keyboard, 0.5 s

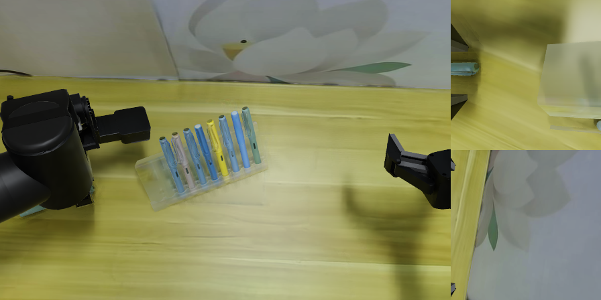R 275 618 195, -10 58 81, 99 -2 13, 107. L -245 803 149, -7 96 -29, 32 -25 -91, 48. Camera 839, 0 97 26, 100 0 0

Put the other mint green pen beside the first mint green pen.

L> d51 r96 w23 i2 q7 l18 z3
